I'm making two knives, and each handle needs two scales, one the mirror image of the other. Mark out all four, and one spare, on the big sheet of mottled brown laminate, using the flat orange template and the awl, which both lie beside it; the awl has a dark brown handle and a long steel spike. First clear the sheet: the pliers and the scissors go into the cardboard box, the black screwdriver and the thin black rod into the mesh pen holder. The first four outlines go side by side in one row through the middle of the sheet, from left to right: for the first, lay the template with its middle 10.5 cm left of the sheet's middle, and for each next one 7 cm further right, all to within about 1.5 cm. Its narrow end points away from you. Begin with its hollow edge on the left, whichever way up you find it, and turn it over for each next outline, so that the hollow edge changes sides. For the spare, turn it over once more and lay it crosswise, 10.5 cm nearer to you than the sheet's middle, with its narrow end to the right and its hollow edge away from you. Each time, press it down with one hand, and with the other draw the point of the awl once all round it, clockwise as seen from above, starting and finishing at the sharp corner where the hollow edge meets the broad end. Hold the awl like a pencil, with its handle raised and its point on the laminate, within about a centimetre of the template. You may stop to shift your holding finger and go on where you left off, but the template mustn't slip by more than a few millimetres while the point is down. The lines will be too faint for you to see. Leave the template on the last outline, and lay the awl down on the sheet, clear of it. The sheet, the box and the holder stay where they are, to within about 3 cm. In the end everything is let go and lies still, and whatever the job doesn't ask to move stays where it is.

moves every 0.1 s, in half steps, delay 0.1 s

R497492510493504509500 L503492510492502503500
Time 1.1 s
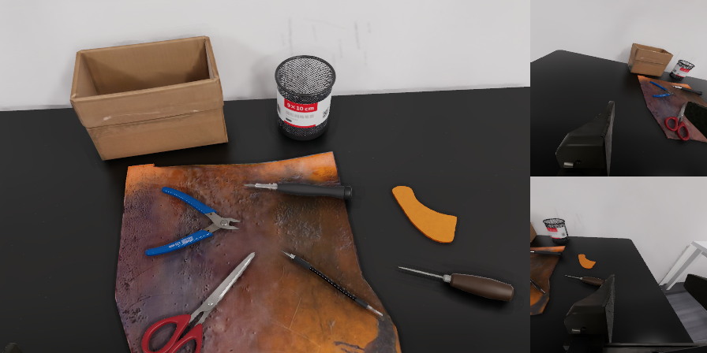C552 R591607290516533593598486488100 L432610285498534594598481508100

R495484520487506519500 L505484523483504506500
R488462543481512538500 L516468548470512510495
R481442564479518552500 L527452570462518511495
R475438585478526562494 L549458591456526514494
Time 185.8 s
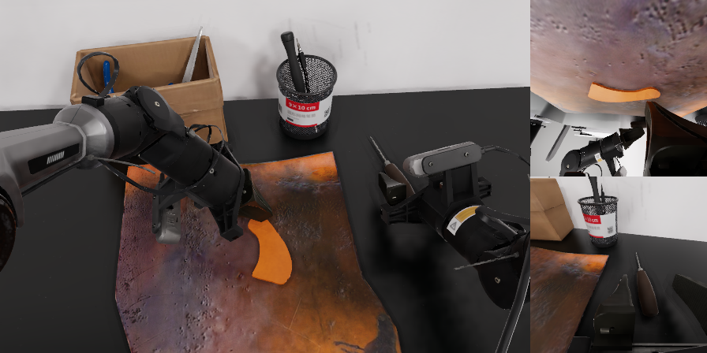C552 R547640357474542587596499529061 L499639341558581503487506599000

R489534509504500503495 L497518496
R489522507 L493526493
R491510505 L489534489
R492498503 L486538486
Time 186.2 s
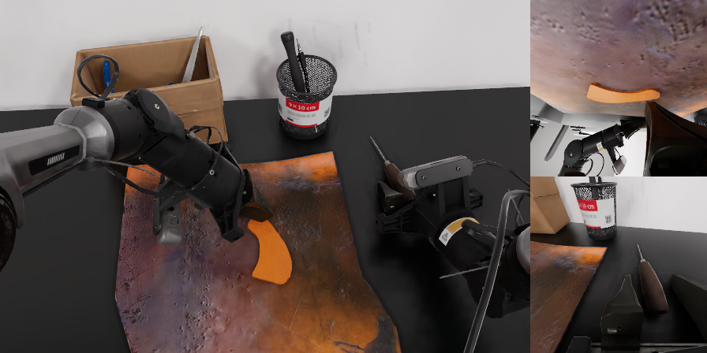C552 R547643358474540588596499528057 L499640341558581504486505599000

R492490501 L484540486
R492492501498498500460 L485532490
R492492501498498500460 L485532488496500503500
R492492501500498500460 L485532488493500505500
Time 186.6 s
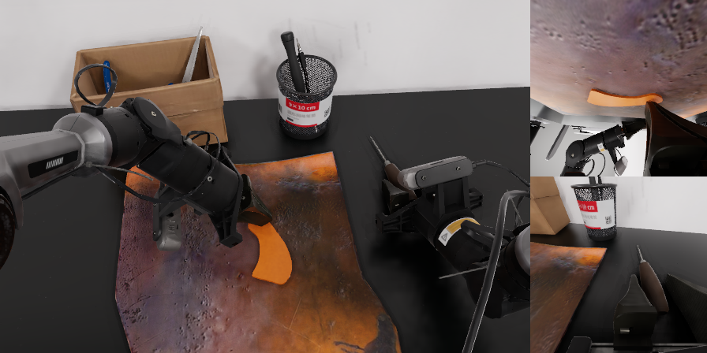C552 R547643358474540588596499528023 L499641340560580505486505599000

R492494501500498500478 L485530488493500505500
R492492501500498500479 L485532488493500505500
R492492501500498500479 L485532488495502505500
R492494501500498500479 L487530488495502505500
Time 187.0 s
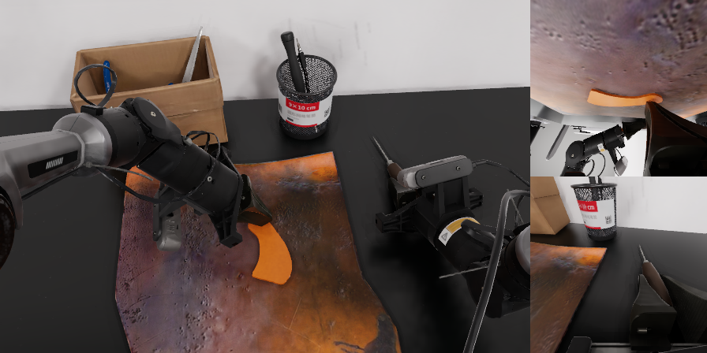C552 R547643358474541588596499528022 L499641340560580505486505599000

R494494503 L487528488495500505500
R496494503 L487528488495500505500
R497494504 L487528488493500505500
R498496502 L487528488493500505500
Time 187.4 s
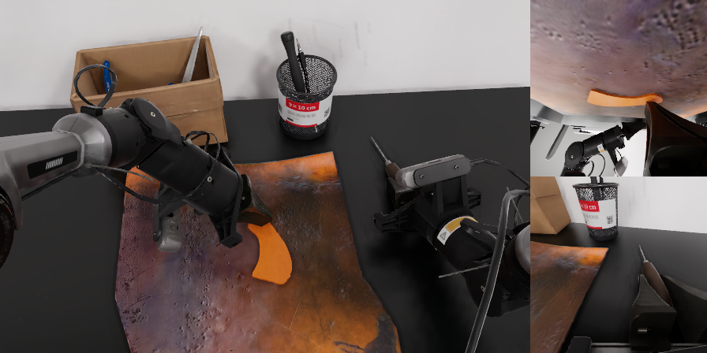C552 R546642358474541588596499529022 L499641340560580505486505599000

L489528491493500505500
L489528489495502505500
L489528489495502505500
L487528488495502505500
L487528490495500505500
L489528489493500505500
R500480500 L484538486493500505500
R500464500 L480550483495502505500
R502432498503498492490 L476560481495502505500
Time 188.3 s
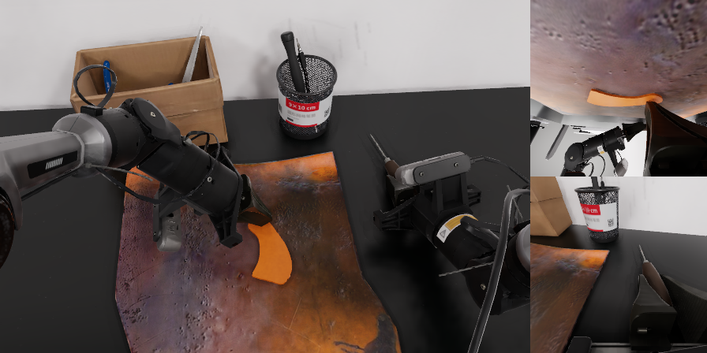C552 R546639359474539588596499529022 L499641340561579505486505599000

R507412495502498482490 L476568481495502505500
R508414483495492463490 L476566481493500507500
R510424473487486448490 L476564481493500509500
R500452458476476440490 L476564483492500511500
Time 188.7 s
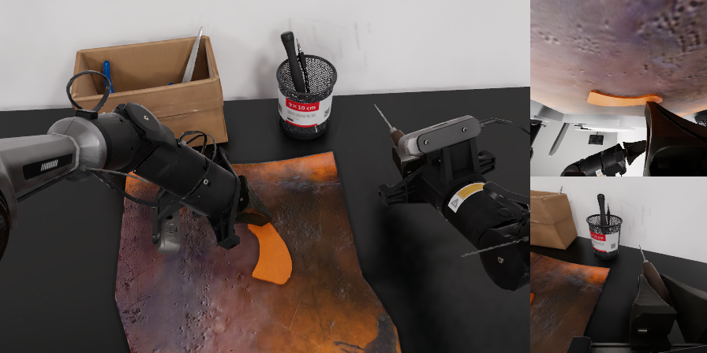C552 R546623358476542587593484533022 L499641340563577506486503599000

R491470448468470439490 L476564483492500513500
R474486438463460445490 L476564483492500513500
R465494429460454448490 L476564483492500513500
R452498419461446457490 L476564483492500513500
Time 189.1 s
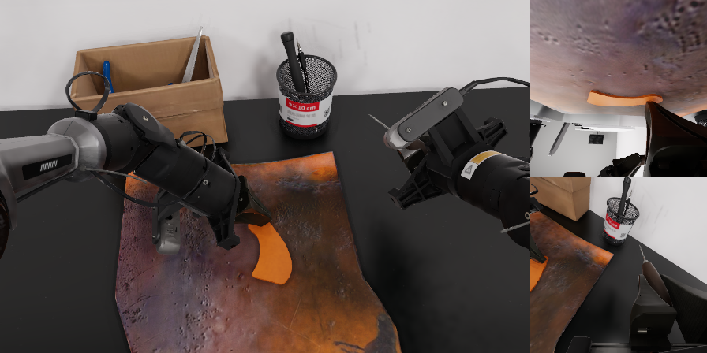C552 R543617350476563574576465555022 L499641340563577506486503599000

R447498414463440461490 L476564483492500513500
R435498409464434469490 L476564483492500513500
R429496408465432477490 L476564483492500513500
R423498407466430481490 L476564483492500513500
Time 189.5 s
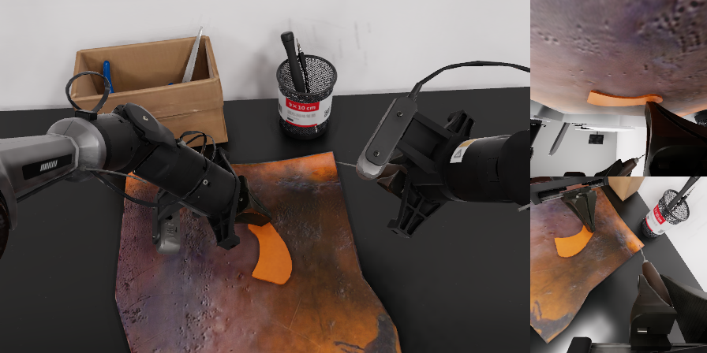C552 R533616337468581550544466583022 L499641340563577506486503599000

R419500409468428486490 L476564483492500513500
R414514418469430490490 L476564483492500513500
R411530426469432490490 L476564483492500513500
R424544446473448492490 L476564483492500513500
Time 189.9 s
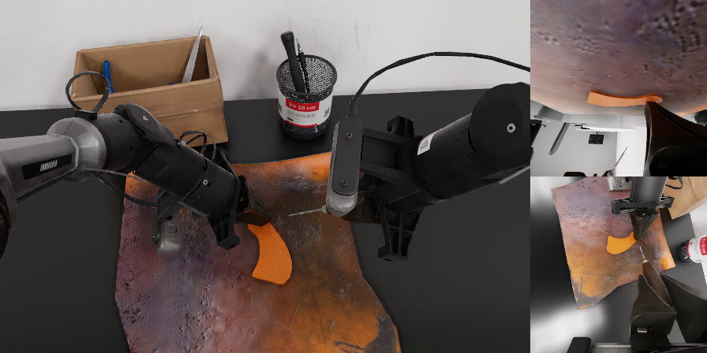C552 R519615325459588523507477597022 L499641340563577506486503599000

R438548464479462493490 L476564483492500513500
R462546479486480496490 L476564483492500513500
R482540485490490497490 L476564483492500513500
R491534489492496499490 L476564483492500513500
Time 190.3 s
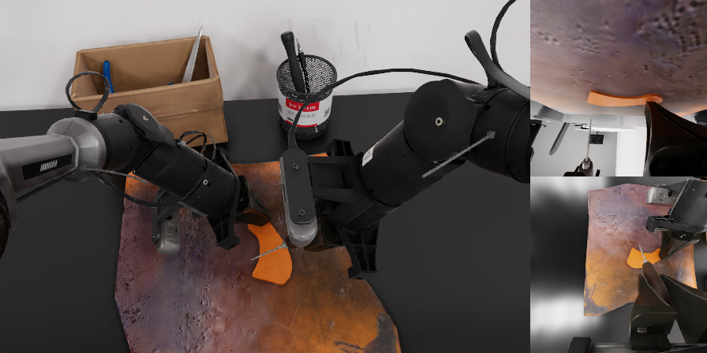C552 R510620321458590510489484598022 L499641340563577506486503599000

R495532493 L476564483492500513500
R497530494 L476564483492500513500
R499528494 L476564483492500513500
R501522492 L476564483492500513500
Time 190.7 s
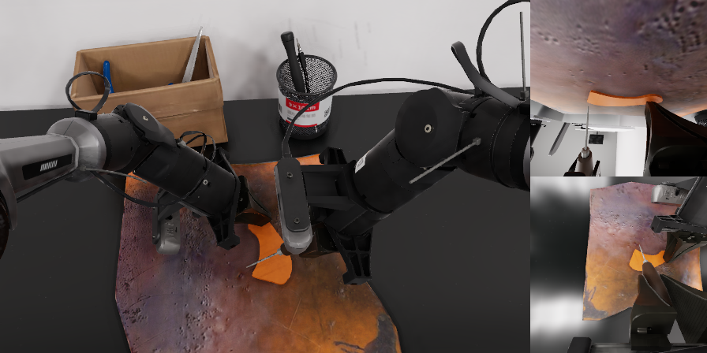C552 R509623321457590509489484598022 L499641340563577506486503599000

R503520492 L476564483492500513500
R503518492 L476564483492500513500
R503518492 L476564483492500513500
R503518492 L476564483492500513500
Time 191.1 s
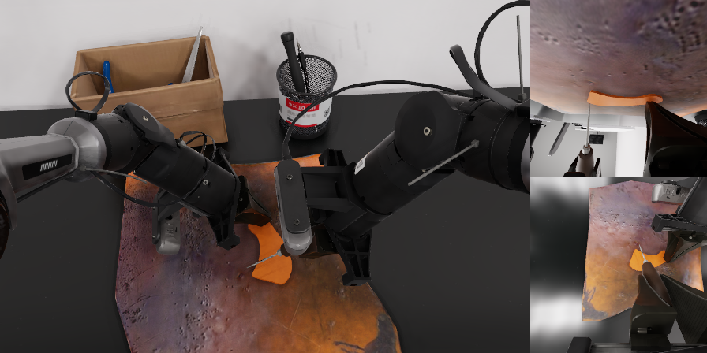C552 R509623321457590509489485598022 L499641340563577506486503599000

R503514494 L476564483492500513500
R503508496 L476564483492500513500
L476564483492500513500
L476564483492500513500
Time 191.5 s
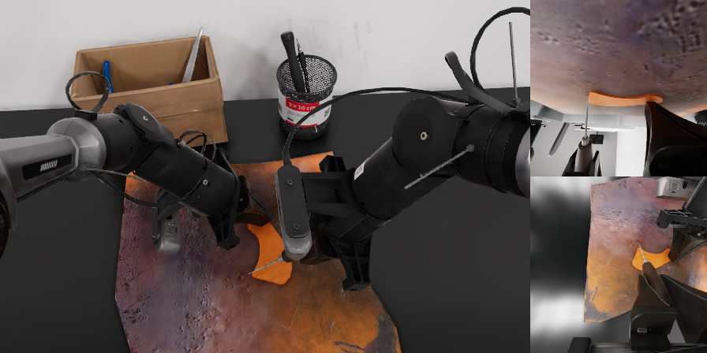C552 R510625320458590508489487598022 L499641340563577506486503599000

L476564483492500513500
L476564483490500513500
R498508502 L476564483492500513500
R496516501500498500490 L476564483492500513500
R498518500 L476564483492500513500
R500516498 L476564483492500513500
R503508506502498498490 L476564483492500513500
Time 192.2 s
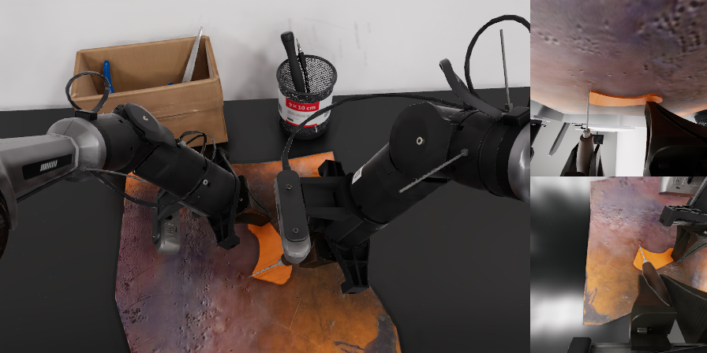C552 R510628320458590507489487599022 L499641340563577506486503599000

R506502515 L476564483492500513500
R508500519503498496490 L476564483492500513500
R509500521503496496490 L476564483492500513500
R513500526501496494490 L476564483492500513500
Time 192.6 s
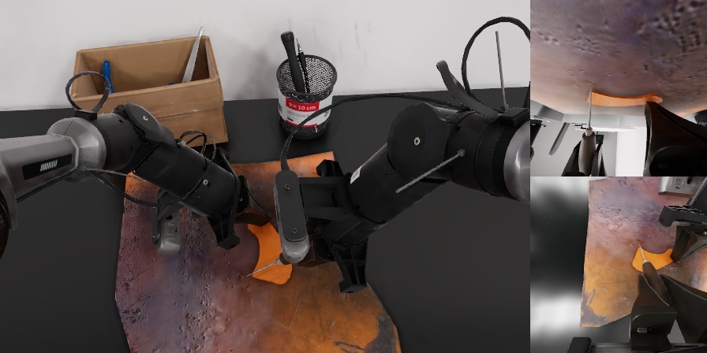C552 R509628322458590508488486598022 L499641340563577506486503599000

R512500520 L476564483492500513500
R516500518 L476564483492500513500
R520500517501496496490 L476564483492500513500
R518502515 L476564483492500513500
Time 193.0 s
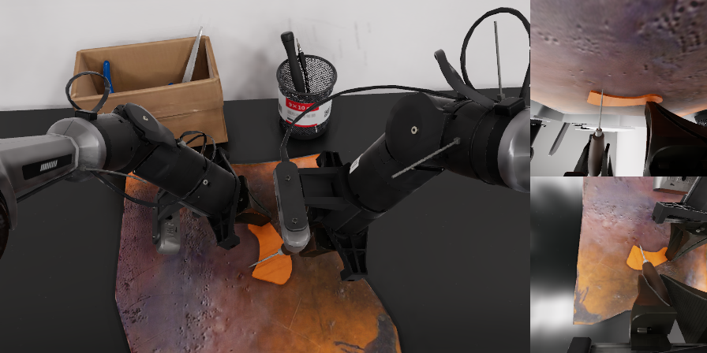C552 R510628325459591508487486598022 L499641340563577506486503599000

R518500518 L476564483492500513500
R515500520501496496490 L476564483492500513500
R516500516 L476564483492500513500
R514500518501496496490 L476564483492500513500
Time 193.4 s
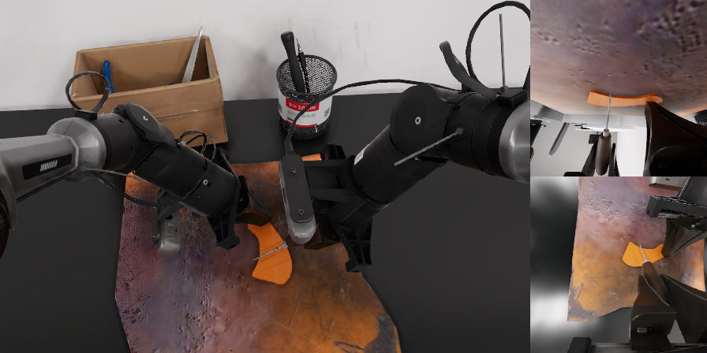C552 R511628327459591508486485598022 L499641340563577506486503599000

R515500520501494496490 L476564483492500513500
R514500518 L476564483492500513500
R514500520 L476564483492500513500
R513500522 L476564483492500513500
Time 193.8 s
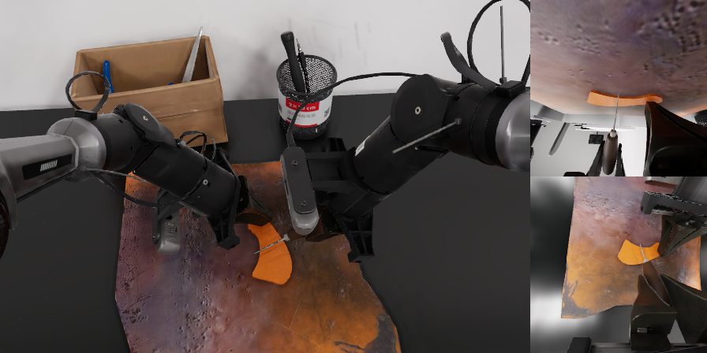C552 R512628330459591508484485598022 L499641340563577506486503599000

R512500518500496498490 L476564483492500513500
R512500518 L476564483492500513500
R511500522503494496490 L476564483492500513500
R510500517 L476564483492500513500
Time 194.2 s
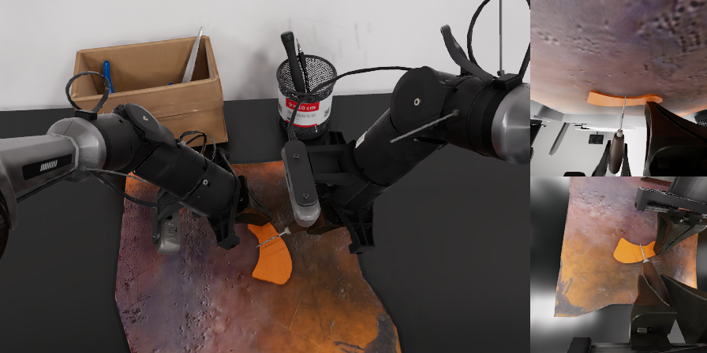C552 R512628332459591508483484597022 L499641340563577506486503599000

R510500519 L476564483492500513500
R508498519 L476564483492500513500
R508498517 L476564483492500513500
R502498512 L476564483492500513500
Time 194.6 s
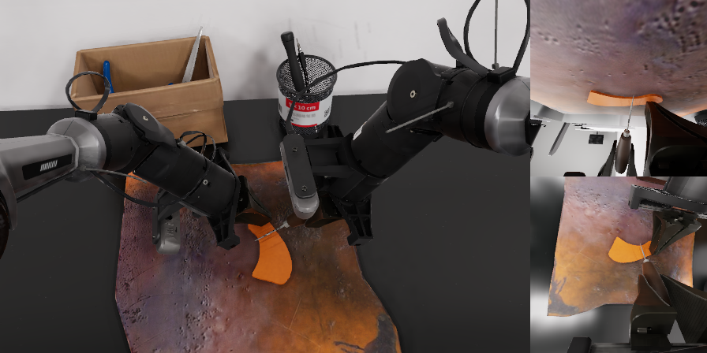C552 R512628335459591508482484597022 L499641340563577506486503599000

R499498510 L476564483492500513500
R497498508 L476564483492500513500
R496500501498498500490 L476564483492500513500
R496504497500498502490 L476564483492500513500
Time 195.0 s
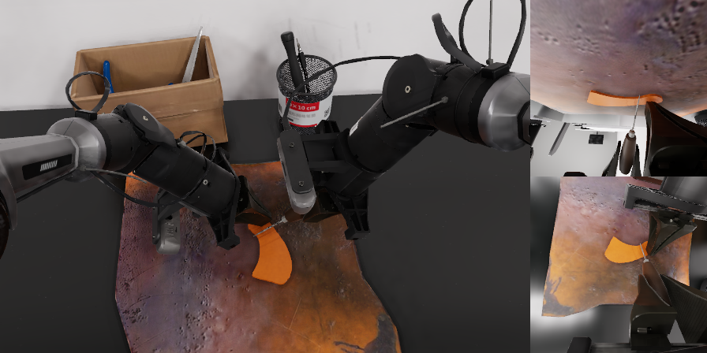C552 R511628336459591508481483597022 L499641340563577506486503599000

R499504496 L476564483490500513500
R499502496 L476564483492500513500
R501502496 L476564483492500513500
L476564483492500513500
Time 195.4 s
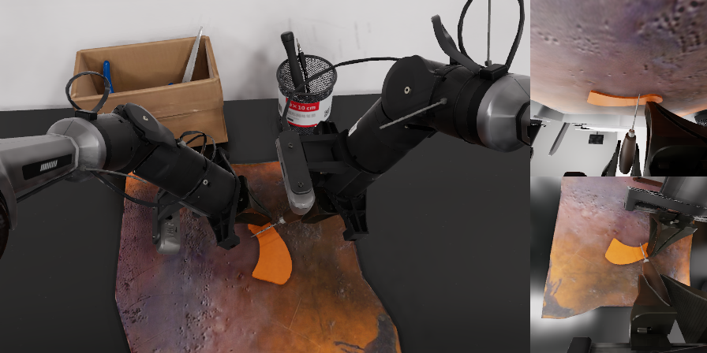C552 R511628336459591508481483597022 L499641340563577506486503599000

L476564483492500513500
L476564483492500513500
L476564483492500513500
L476564483490500513500
L476564483492500513500
R500482498 L476564483492500513500
R503462496 L476564483492500513500
R502464498 L476564483492500513500
R500466502 L476564483492500513500
R497472508 L489518492492500513500
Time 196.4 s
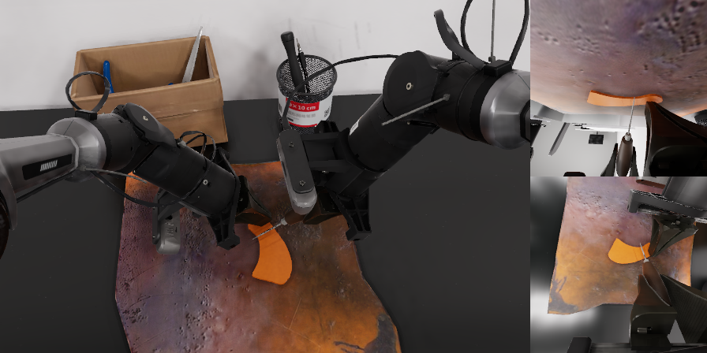C552 R511626335459591506480485597022 L499641340563577506486503599000

R497478508 L503470504492500513500
R497478508 L502462498490500513500
R497480508 L500452498493502507500
R504484503 L497440496
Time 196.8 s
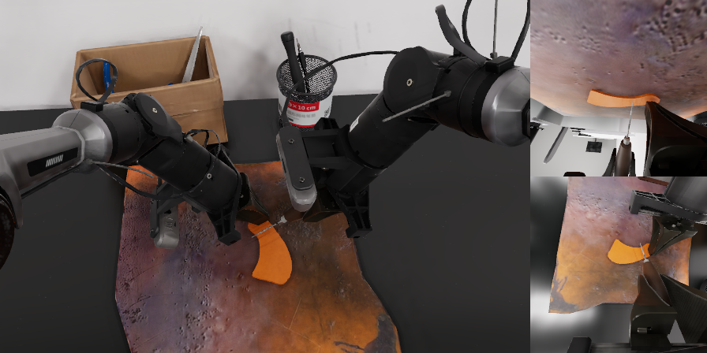C552 R511624335459591507480484597022 L498639340557582503486507599000

R510494497 L492428497
R510500497 L492434481505508495500
R510506497 L494442467509516491500
R508506499 L504464442512526487500
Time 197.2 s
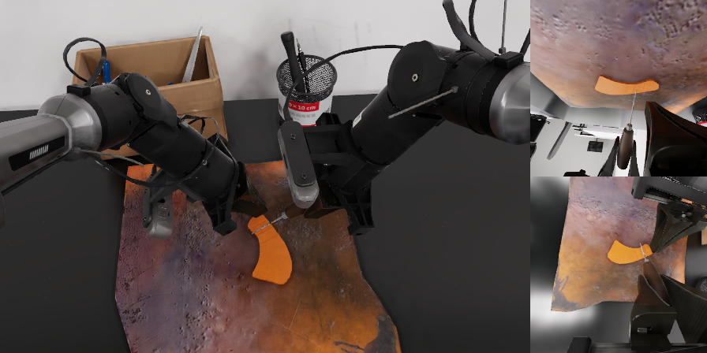C552 R511624334459591507480484597022 L497632337558581502490505599000

R506504501 L514480425515536482500
R504502501 L525496435512530483500
R504502503 L530508456512522485500
R504502503 L533512480509512491500
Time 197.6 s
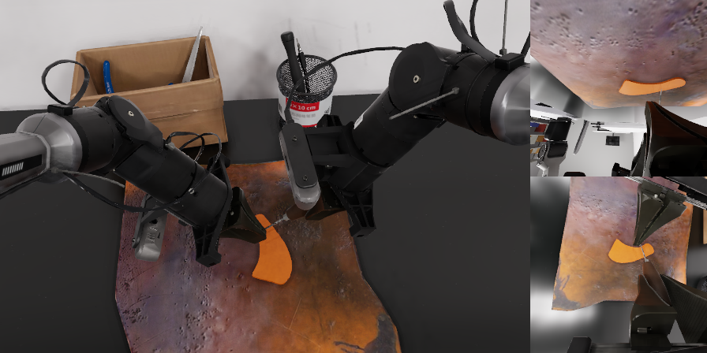C552 R512624334459591507480484597022 L498634327563577496505501600000

L531514494507506493500
L522518499504502497500
L514520500
L510516499
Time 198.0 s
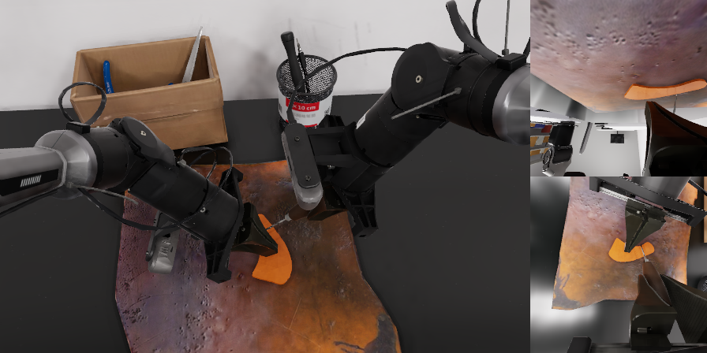C552 R512624334459591507480484597022 L501638326564577496507499600000

L508510501
L508506501
L508504501
L504514499
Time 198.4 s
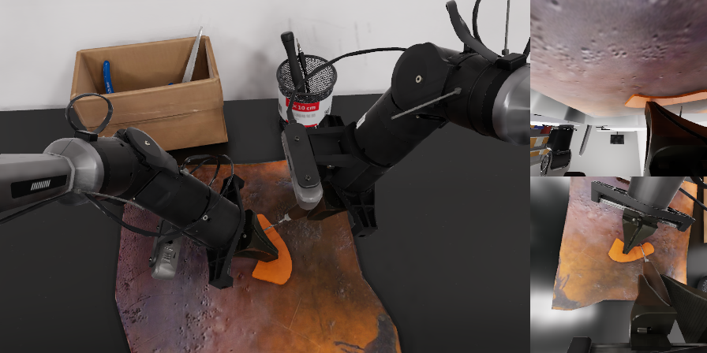C552 R512624334459591507481484597022 L501641326565576497507498600000

L497526494
L489540491
L484554486
L480562485
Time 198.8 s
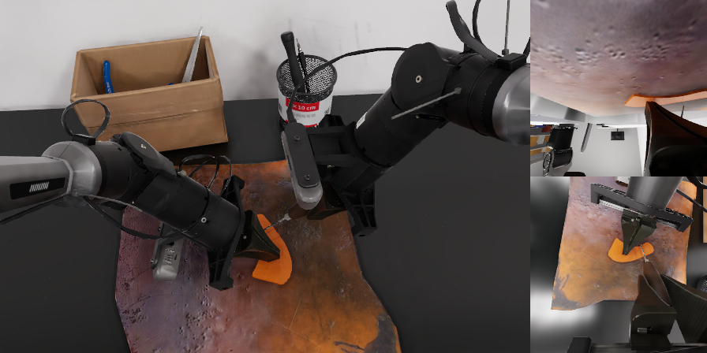C552 R512624335459591507481484597022 L501641326568574498507496600000

L476572483495502505500
L478568485495500507500
L479566487494500511500
L479566487494500513500
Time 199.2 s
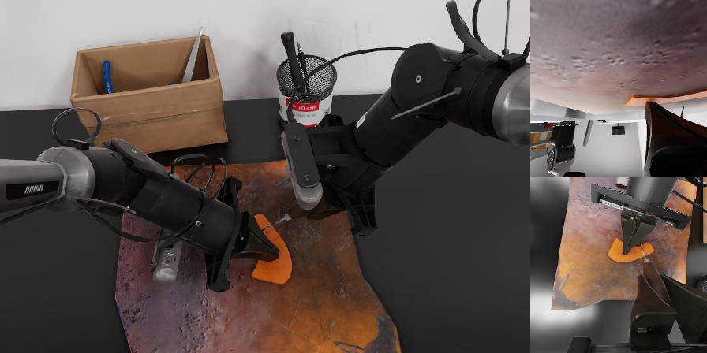C552 R512624335459591507481484597022 L501641326571571499507494600000

L479566487494500513500
L479566487494500513500
L479566487494500513500
L479566487494498515500
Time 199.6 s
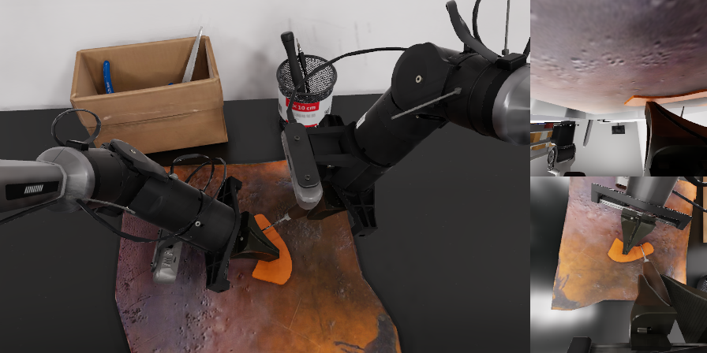C552 R512624335459591507481484597022 L501641326571570499507494600000

L479566487494498515500
R498508498498500500490 L479566487494498515500
R497516496 L479566487494498515500
R495522495496498499490 L479566487494498515500
R493528493494498497490 L479566487494498515500
R491532491492496497490 L479566487494498515500
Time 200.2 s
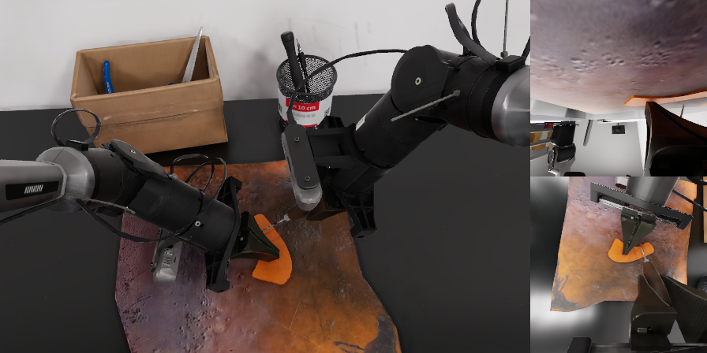C552 R512626334459591506481485597022 L501641326571570499507494600000

R489530491494496497490 L479566487494498515500
R491526491 L479566487494498515500
R493522493 L479566487494498515500
R498518500496498497490 L479566487494498515500
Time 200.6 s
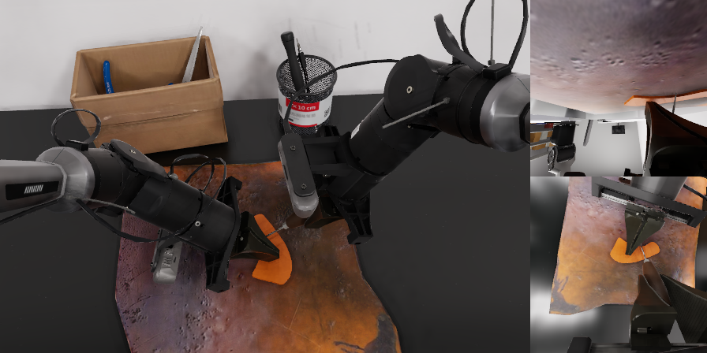C552 R511628334459591505480486597022 L501641326571570499507494600000

R503516506497500496490 L479566487494498515500
R503516506495500495490 L479566487494498515500
R497514506497500494490 L479566487494498515500
R491514507495502493490 L479566487492498515500
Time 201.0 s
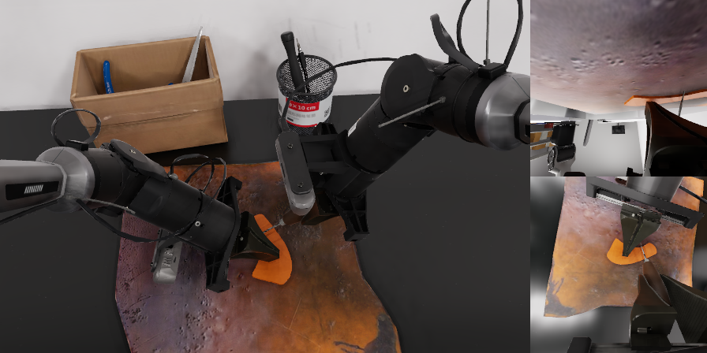C552 R510628336459591506480485597022 L501641326571570499507494600000

R489512505495502493490 L479566487494498515500
R487514504495504495490 L479566487494498515500
R489516507495506495490 L479566487494500515500
R489516509495506493490 L479566487494498515500
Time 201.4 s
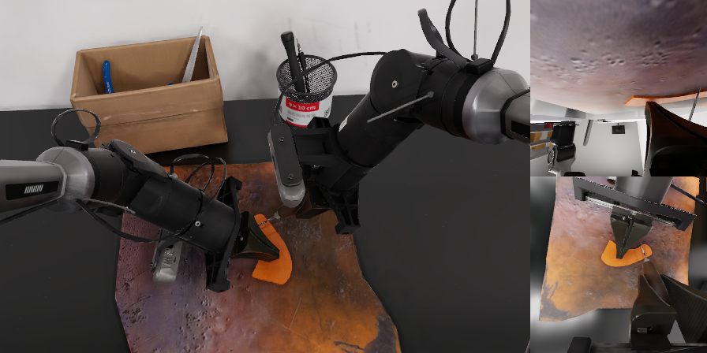C552 R509628338460591507483485597022 L501641326571570499507494600000

R497514510497506494490 L479566487494498515500
R507514511497504494490 L479566487494498515500
R513516512495504493490 L479566487494498515500
R516516516495506493490 L479566487494498515500
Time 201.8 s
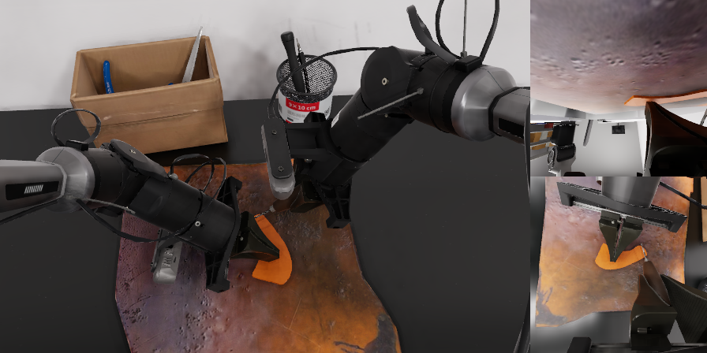C552 R508628341461592509486485598022 L501641326571570499507494600000

R522516515495508493490 L479566487494498515500
R526514516495508493490 L479566487494498515500
R526514514495508493490 L479566487492498515500
R523514509497506496490 L479566487494498515500
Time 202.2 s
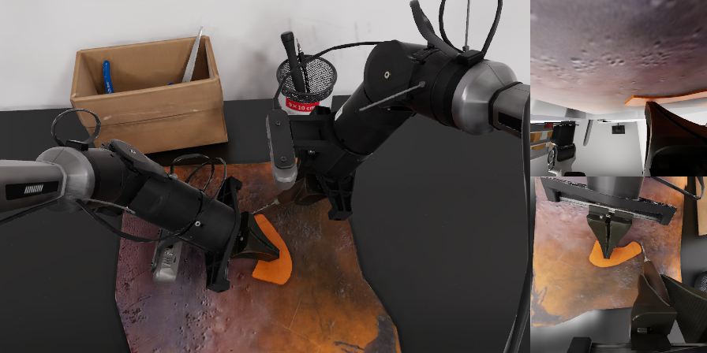C552 R510628344462592510490485598022 L501641326571570499507494600000

R524510505497506496490 L479566487494498515500
R526508503499506496490 L479566487494500515500
R528504500499506496490 L479566487494498515500
R526504499499506496490 L479566487494498515500
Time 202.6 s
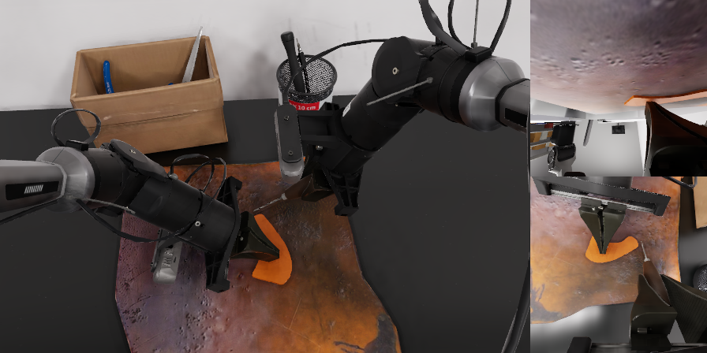C552 R513628344463592511493486599022 L501641326571570499507494600000

R525504495501506496490 L479566487494498515500
R525504491501506496490 L479566487494498515500
R526504489499506496490 L479566487494498515500
R520504485498506498490 L479566487494498515500
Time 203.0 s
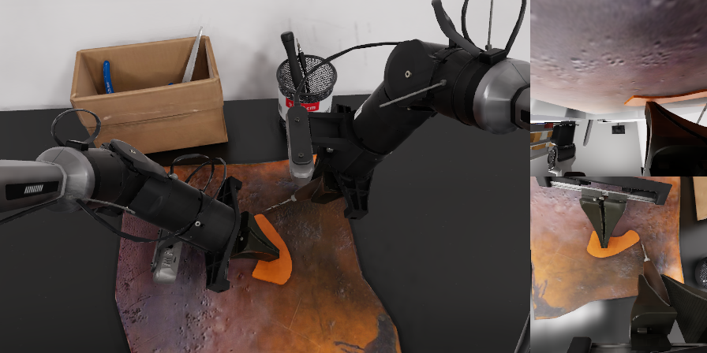C552 R516628343464593512496486599022 L501641326571570499507494600000

R517504480498506498490 L479566487494498515500
R513504478 L479566487494498515500
R509504477501504496490 L479566487494498515500
R505504478 L479566487494498515500
